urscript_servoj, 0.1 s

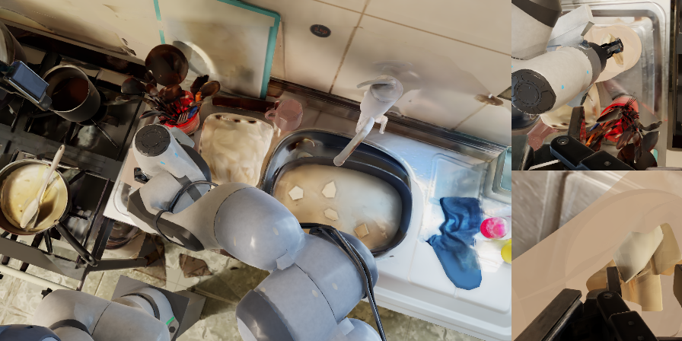R joints 34 34 23 -110 -11 144 39, 344 304 210, -6 11 -99, -38 92 13, 41. L joints 0 -18 28 -95 -2 68 26, 332 434 694, -10 -23 -97, 0 97 -23, 88. Camera 186 -1 1368, 22 7 -97, 30 -95 0
servoj([0.5899, 0.5943, 0.4057, -1.9122, -0.1967, 2.5217, 0.6875]) # right
rq_move(136) # right
servoj([0.0076, -0.3193, 0.4894, -1.6529, -0.0297, 1.1858, 0.4609]) # left
rq_move(0) # left

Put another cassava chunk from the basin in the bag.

servoj([0.5900, 0.5855, 0.4069, -1.9176, -0.1960, 2.5171, 0.6888]) # right
